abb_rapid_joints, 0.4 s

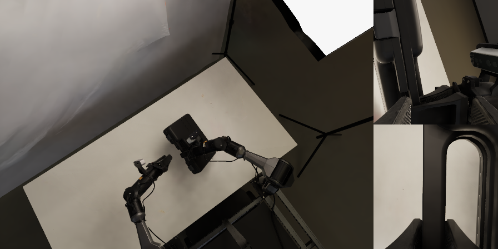R joints 20 100 -67 59 38 -21, 366 -31 203, 34 69 -64, 17 -71 -68, 13. L joints -8 102 -75 -81 62 40, 388 48 285, 25 -91 -32, -34 -40 85, 39. Camera 245 38 1342, 20 -14 -97, -58 -81 0
T_ROB_R: MoveAbsJ [20.2,100.4,-67.1,58.6,38.3,-20.7], vmax, fine, tool0;
T_ROB_R: g_MoveTo 13.0;
T_ROB_L: MoveAbsJ [-7.8,102.4,-75.4,-81.5,62.4,40.1], vmax, fine, tool0;
T_ROB_L: g_MoveTo 39.3;

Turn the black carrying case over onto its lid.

T_ROB_R: MoveAbsJ [13.5,93.7,-58.3,91.7,51.5,-54.6], vmax, fine, tool0;
T_ROB_R: g_MoveTo 0.0;
T_ROB_L: MoveAbsJ [-9.9,96.9,-69.5,-88.9,61.7,45.3], vmax, fine, tool0;
T_ROB_L: g_MoveTo 41.6;
